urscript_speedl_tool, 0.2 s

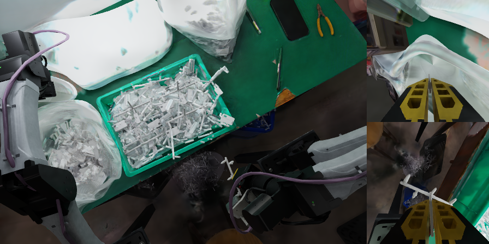R 158 687 -47, -37 92 13, -77 -39 50, 4. L -449 662 196, -60 80 1, 77 57 27, 4. Camera 749, 0 99 17, 100 0 0

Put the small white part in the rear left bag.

speedl(in_tool([-0.021, -0.053, 0.136, 0.12, -0.04, 0.00]), a=5) # right
rq_move(255) # right
speedl(in_tool([0.000, 0.000, 0.044, 0.00, 0.00, 0.00]), a=5) # left
rq_move(255) # left
